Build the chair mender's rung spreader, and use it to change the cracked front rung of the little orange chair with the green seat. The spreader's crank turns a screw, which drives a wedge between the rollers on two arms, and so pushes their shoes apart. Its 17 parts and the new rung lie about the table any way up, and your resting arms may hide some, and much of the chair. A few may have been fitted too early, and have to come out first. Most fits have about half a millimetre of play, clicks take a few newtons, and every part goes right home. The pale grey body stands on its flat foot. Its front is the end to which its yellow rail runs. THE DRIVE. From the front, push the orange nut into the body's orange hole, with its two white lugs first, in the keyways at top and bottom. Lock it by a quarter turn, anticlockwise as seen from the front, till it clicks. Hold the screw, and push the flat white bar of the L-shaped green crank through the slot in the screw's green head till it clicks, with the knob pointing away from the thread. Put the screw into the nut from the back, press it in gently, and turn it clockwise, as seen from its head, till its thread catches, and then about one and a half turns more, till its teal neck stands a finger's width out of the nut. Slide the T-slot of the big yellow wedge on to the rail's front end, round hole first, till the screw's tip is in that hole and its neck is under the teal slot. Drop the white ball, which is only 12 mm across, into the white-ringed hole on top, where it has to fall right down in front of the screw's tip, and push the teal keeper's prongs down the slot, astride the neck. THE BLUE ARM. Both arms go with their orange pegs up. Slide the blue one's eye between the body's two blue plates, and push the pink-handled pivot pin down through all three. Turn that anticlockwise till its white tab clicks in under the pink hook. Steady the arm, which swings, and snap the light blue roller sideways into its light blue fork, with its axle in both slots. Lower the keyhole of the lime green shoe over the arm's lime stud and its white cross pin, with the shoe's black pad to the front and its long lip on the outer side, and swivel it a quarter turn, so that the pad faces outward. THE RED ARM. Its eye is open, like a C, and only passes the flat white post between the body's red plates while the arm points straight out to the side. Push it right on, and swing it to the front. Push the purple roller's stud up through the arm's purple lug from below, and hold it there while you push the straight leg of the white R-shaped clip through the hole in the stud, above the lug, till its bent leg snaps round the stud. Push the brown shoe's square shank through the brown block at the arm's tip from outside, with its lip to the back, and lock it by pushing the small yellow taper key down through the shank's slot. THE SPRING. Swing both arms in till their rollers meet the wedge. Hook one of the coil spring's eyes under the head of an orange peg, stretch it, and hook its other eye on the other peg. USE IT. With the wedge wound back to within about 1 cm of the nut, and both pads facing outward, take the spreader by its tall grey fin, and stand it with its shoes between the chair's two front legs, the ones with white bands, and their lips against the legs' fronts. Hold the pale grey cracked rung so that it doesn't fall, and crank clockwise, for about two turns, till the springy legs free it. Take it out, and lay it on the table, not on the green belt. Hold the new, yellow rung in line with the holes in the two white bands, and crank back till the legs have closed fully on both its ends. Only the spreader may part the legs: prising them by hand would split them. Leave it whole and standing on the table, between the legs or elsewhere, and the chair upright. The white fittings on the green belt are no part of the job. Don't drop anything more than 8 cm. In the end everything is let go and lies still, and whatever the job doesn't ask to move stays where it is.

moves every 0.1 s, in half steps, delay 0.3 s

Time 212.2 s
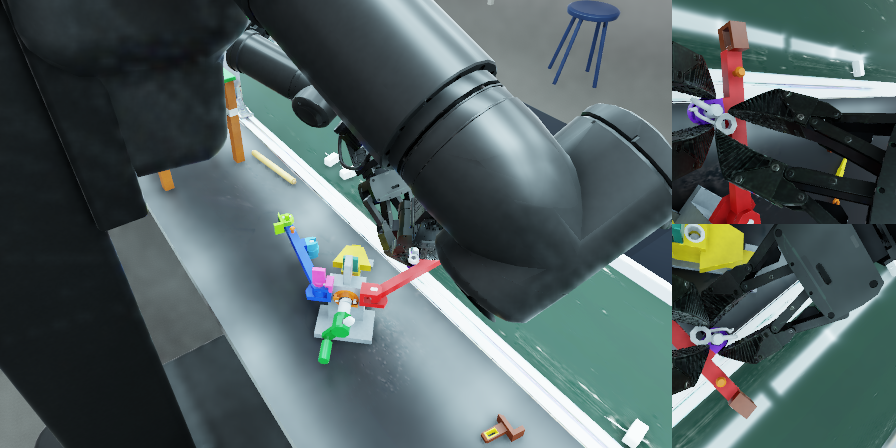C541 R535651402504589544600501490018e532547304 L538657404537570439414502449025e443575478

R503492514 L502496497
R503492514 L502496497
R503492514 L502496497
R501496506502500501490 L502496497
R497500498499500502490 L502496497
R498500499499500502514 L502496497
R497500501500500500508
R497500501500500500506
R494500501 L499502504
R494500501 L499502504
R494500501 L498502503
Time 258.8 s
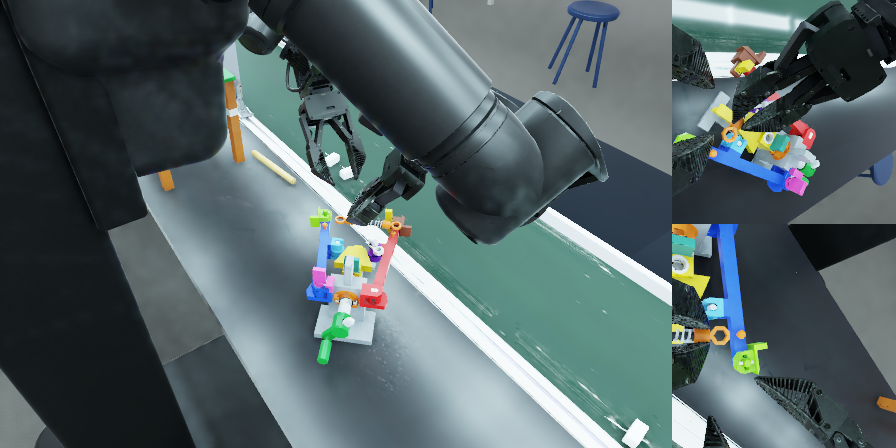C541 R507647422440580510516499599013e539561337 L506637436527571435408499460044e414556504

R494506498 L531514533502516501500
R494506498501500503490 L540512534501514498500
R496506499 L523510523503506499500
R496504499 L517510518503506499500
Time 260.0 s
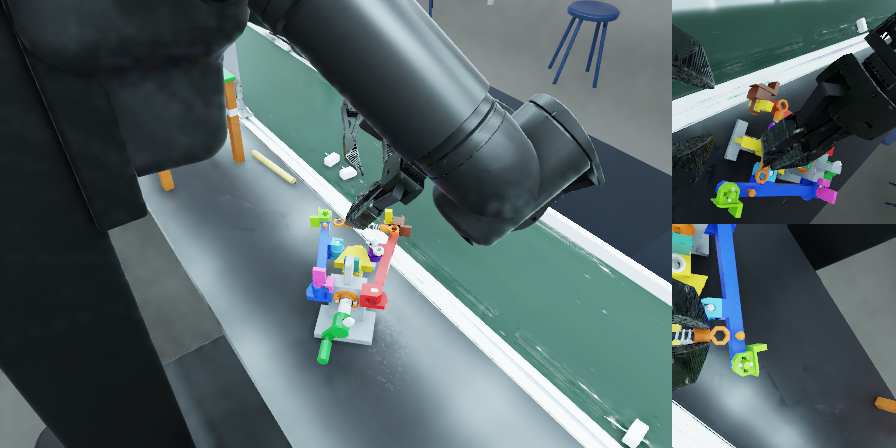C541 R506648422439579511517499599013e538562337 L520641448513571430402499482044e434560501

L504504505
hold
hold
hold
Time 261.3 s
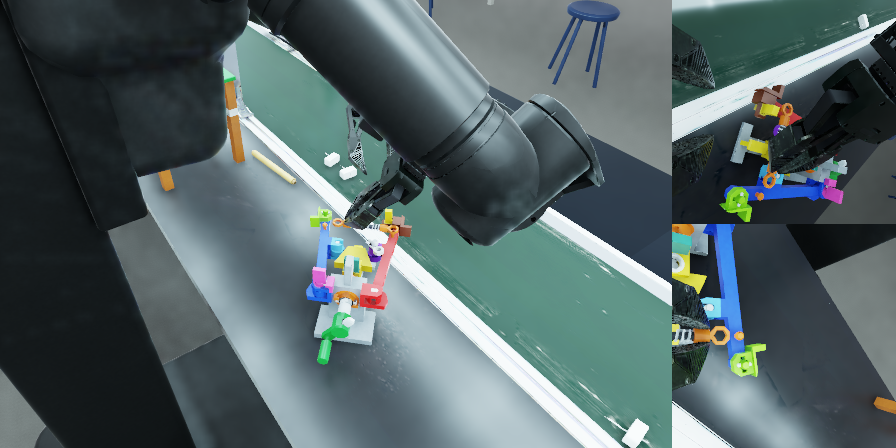C541 R506649422439578511517499599013e538562337 L522642450510571430401499484044e437560500

R500514500
R500510500
hold
hold
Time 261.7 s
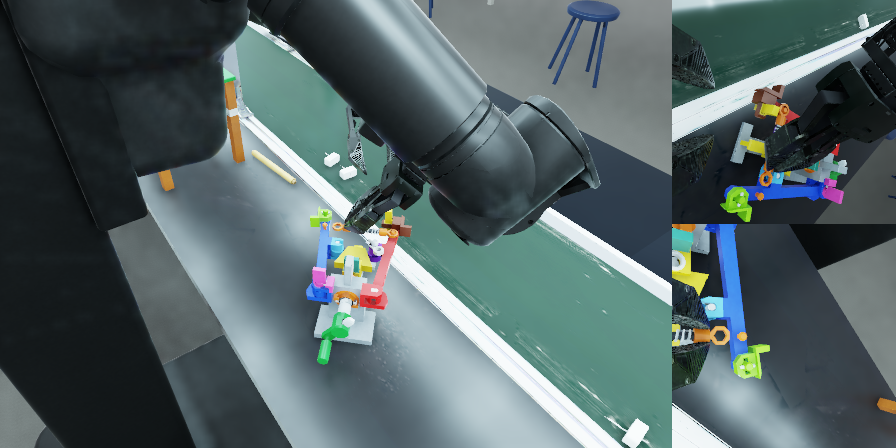C541 R506651421439578511517499599013e537563338 L522642450510571430401499484044e437560500

hold
R496500502498500499490
R491500503497502498490
R486490503499502509490
R487482501503500521490
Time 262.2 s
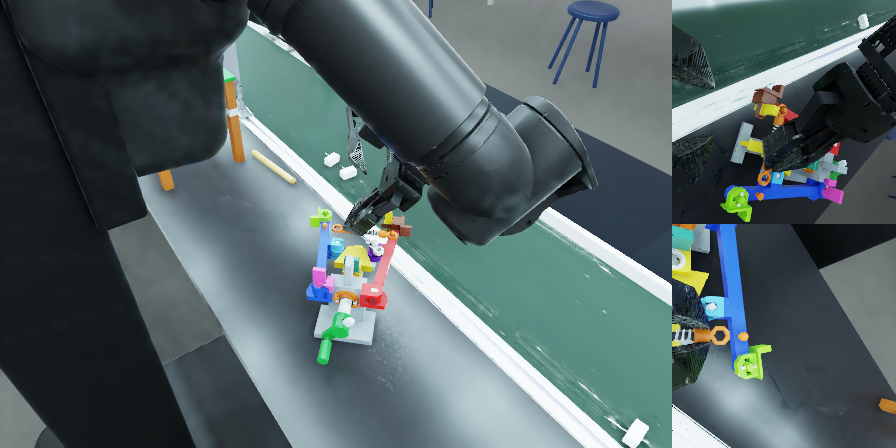C541 R506652422439578511517499599013e537563339 L522642450510571430401499484044e437560500

R493488503502500516490
R492496504
R486494503
R486496503
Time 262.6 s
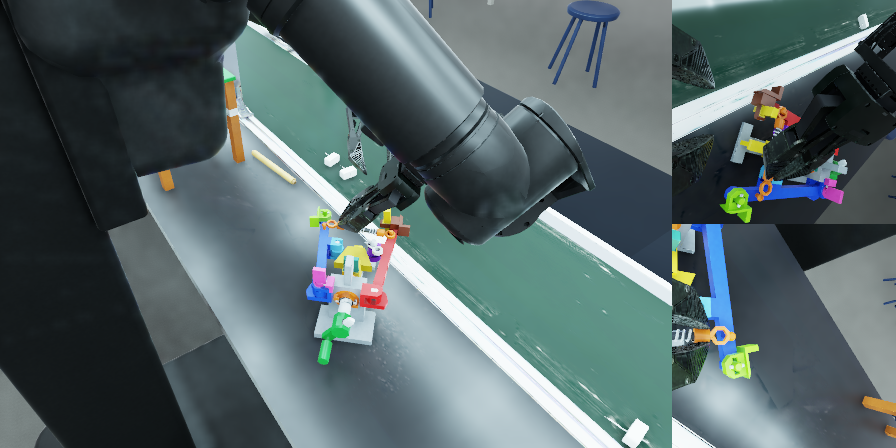C541 R503650422433573511517500599013e537564339 L522642450510571430401499484044e437560500

R486498503
R487498501
R490498501
hold
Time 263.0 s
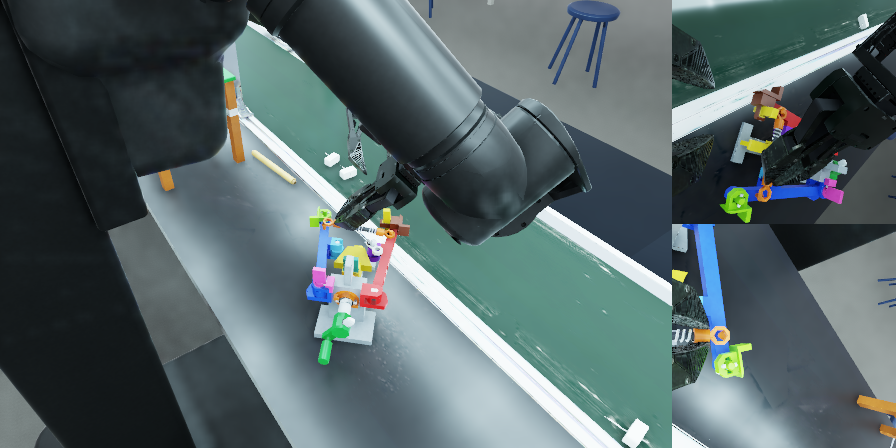C541 R501649423432573511517501599013e536564340 L522642450510571430401499484044e437560500

hold
hold
R500506500499500494490
R500512500498500489490
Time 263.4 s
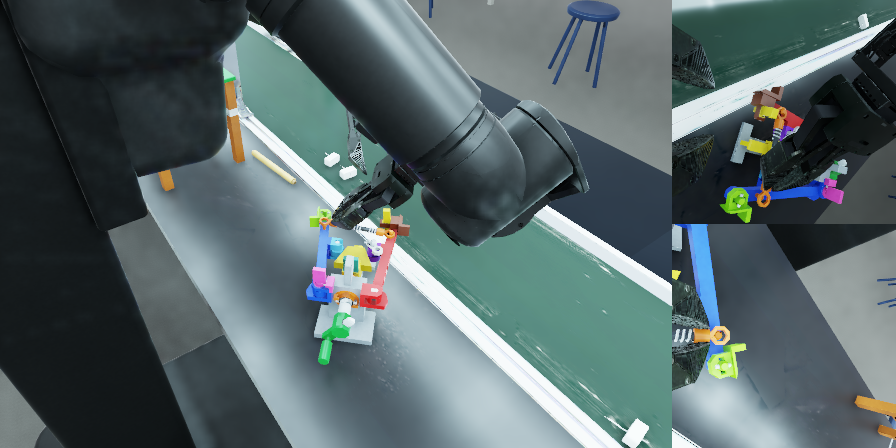C541 R500649423432572511517501599013e536565339 L522642450510571430401499485044e437560500

R498514499497498486490
R498514499498498484490
R497506501498498492490
hold
hold
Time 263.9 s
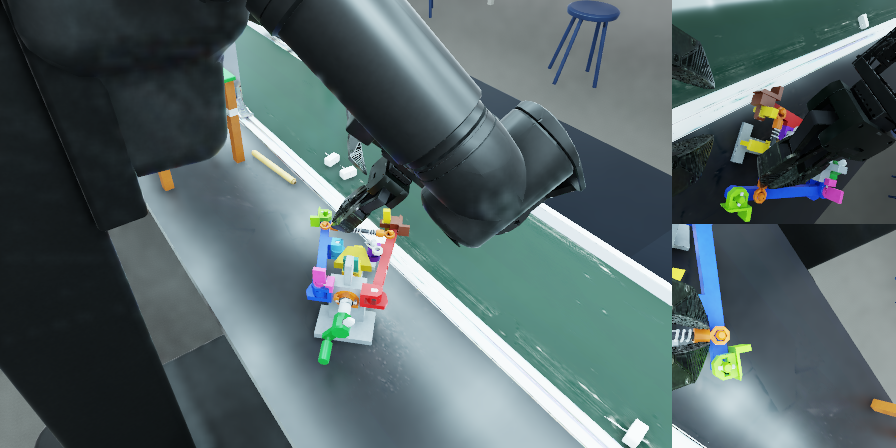C541 R500652423438578510517501599013e536565339 L522642450510571430401499485044e437560500

hold
hold
R504500501 L461496515511480491482
R510500499 L423492530523458479482
R508498498500500500514 L382492537526450479486
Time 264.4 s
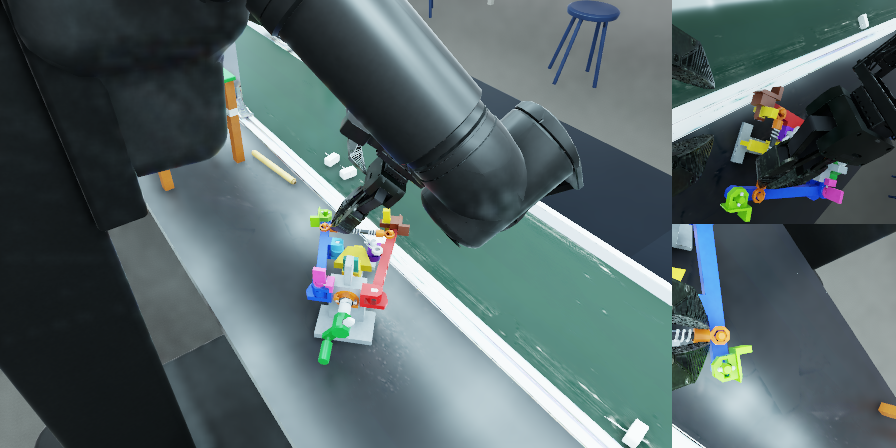C541 R500652423440580509516501599013e536565339 L522642450510571430401499485044e434559501

R504498501500500500511 L381488520523452479494
R513474499500500500509 L383486518525454483500
R524450497 L383488518527456484500
R535440497503504499500 L385486515527458484500
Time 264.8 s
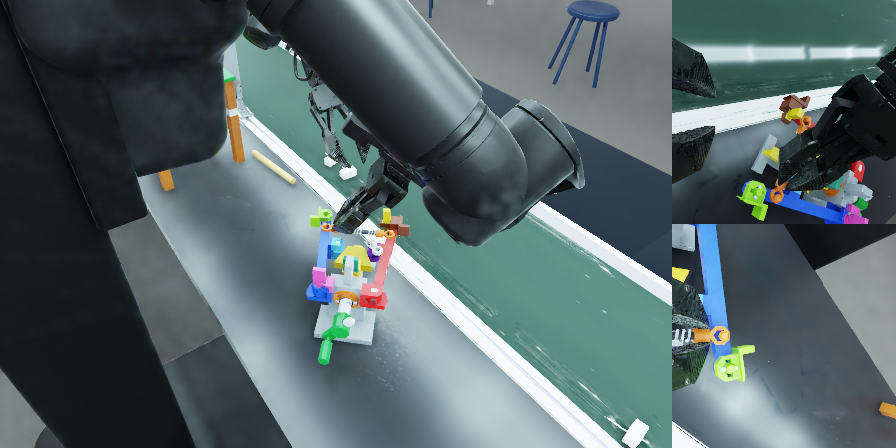C541 R500652423440579509516501599017e536564339 L509640458541577450412519457028e409550507

R538440494503506499500 L378492511527458489500
R534454477507526504500 L379490509528458490500
R532468466512546510500 L380490507527458492500
R527490441511556517500 L381490510527458492500
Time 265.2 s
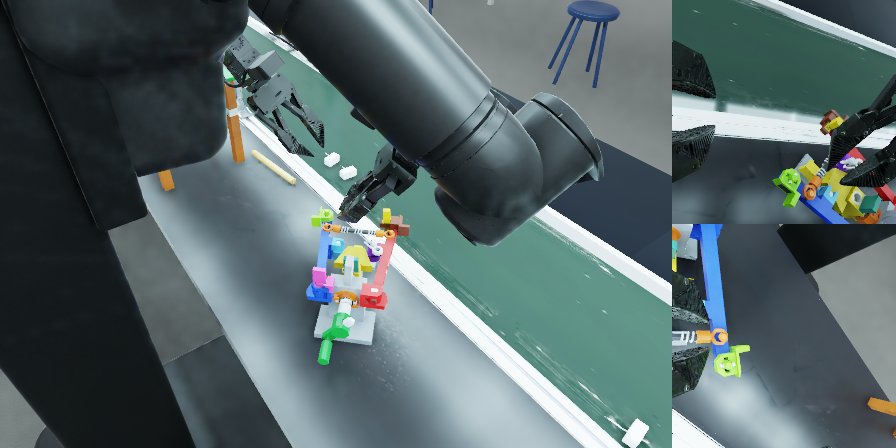C541 R504643422439579510517501599023e538561334 L489637466564576486435543437027e389537507

R521500439512558518500 L383490514530458491500
R515504438511560517500 L384492512530458494500
R510506434506560516500e457446402 L386494516530458494500
R501506433504560512500e460442416 L389494523533458490500e456546440
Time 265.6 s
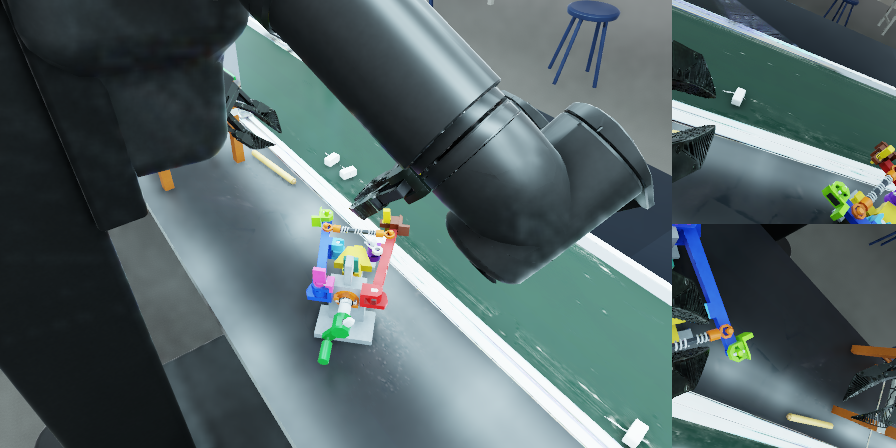C541 R509636418440571538548494587023e536553317 L468633472570567526463565433027e382536503

R494506436502560511500 L390494526534458489500e444540425
R481508435498560511500 L382498523532456488500
R479510438493560507500 L382500523532458485500
R466508439489560505500 L365502526533456483500
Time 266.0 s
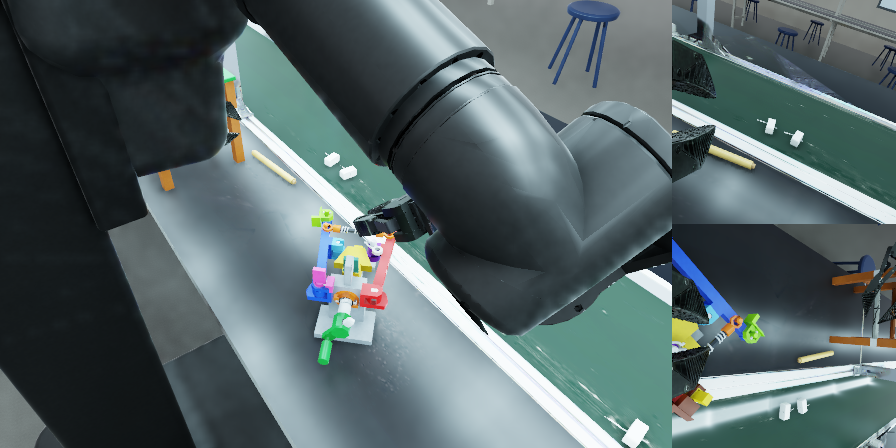C541 R512636409458561567582494557023e529543299 L448629478562549561490582444027e375545492

R464508443488560504500 L356506525534456484500
R457508445489558505500 L409506514520474494500
R460508448489558505500 L460506507506490502500
R469504467494534506500 L496498507e489490473
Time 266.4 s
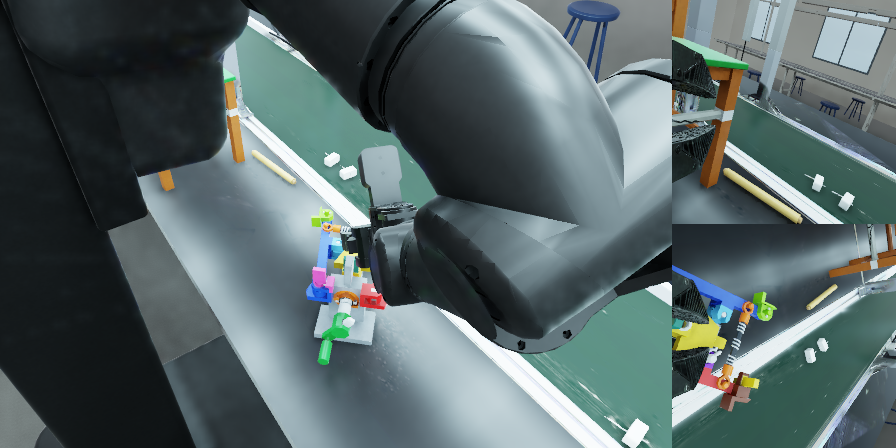C541 R512636400487562578598496519023e526533291 L431627482549526583514592462027e360548469

R475500491498508506500 L498498503e490490475
L490498501
L496498502
hold
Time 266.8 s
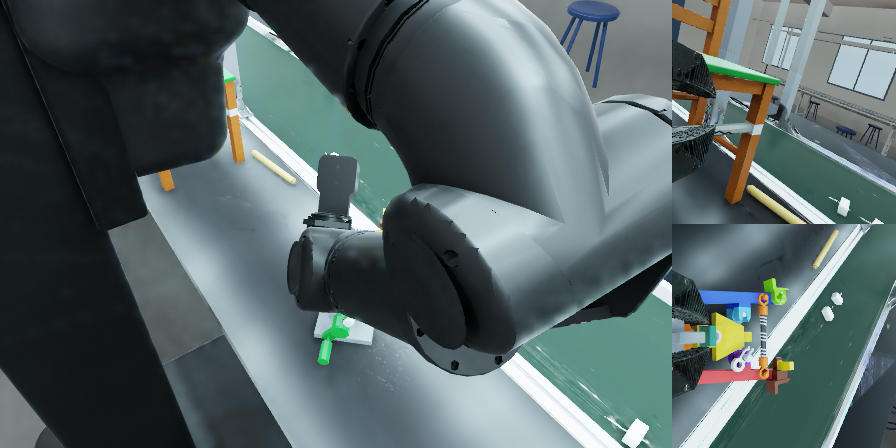C541 R506637391514567573598499482023e522533288 L420628484541517590521594472027e355547455

hold
hold
hold
hold
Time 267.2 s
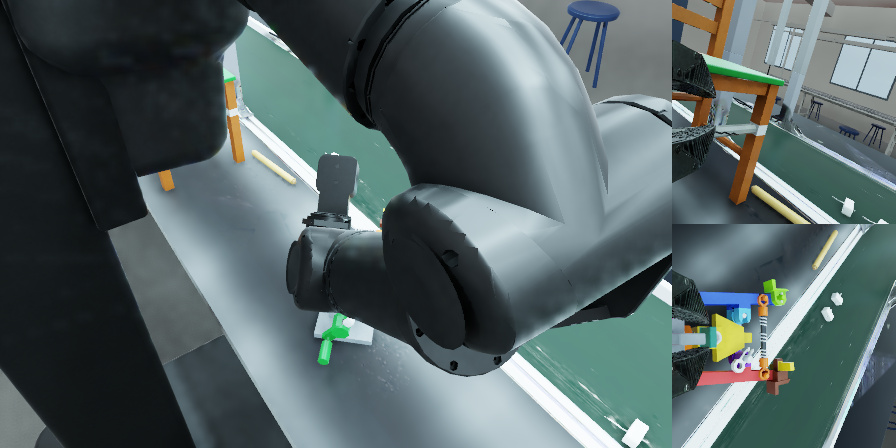C541 R505637391514567573598499482023e522533288 L419628484540517590521594473027e354547454

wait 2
R503514499496500499500
R504526501493500500500
R504516505
R506514506497500501500
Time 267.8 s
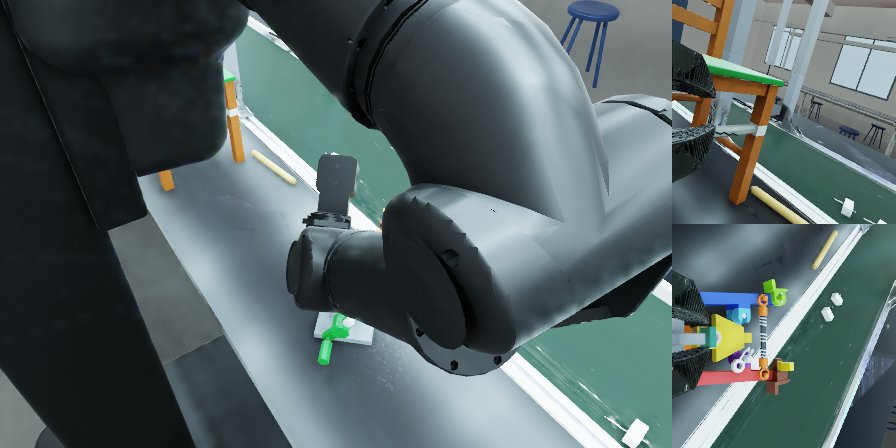C541 R505638391514567573598499482023e522533288 L419628484540517590521594473027e354547453

R505520503494500501500
R505520503
R505510503
R503510502497500501500
